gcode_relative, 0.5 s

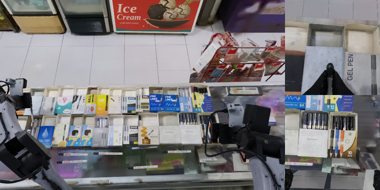R 272 -271 225, 47 2 -88, 0 -100 -2, 94. L 492 553 100, 59 0 -81, 4 -100 3, 8. Camera 40 48 934, 48 -3 -88, -4 -100 1

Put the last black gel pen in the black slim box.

T1 G91 G1 X0.0 Y0.0 Z0.0 A0.0 B0.0 C0.0 S94.0
T2 G91 G1 X0.8 Y-0.6 Z0.1 A0.0 B0.0 C-0.1 S0.0
